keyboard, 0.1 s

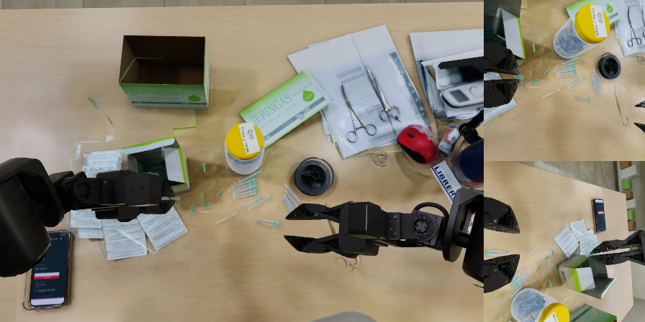R 92 794 70, -76 64 9, 12 1 99, 29. L -142 817 130, 50 86 10, 3 10 -99, 5. Camera 967, 0 97 24, 100 0 0

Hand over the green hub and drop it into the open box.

R> d14 r1 s2 z9 L> a17 f7 w11 i2 q3 j5 x5
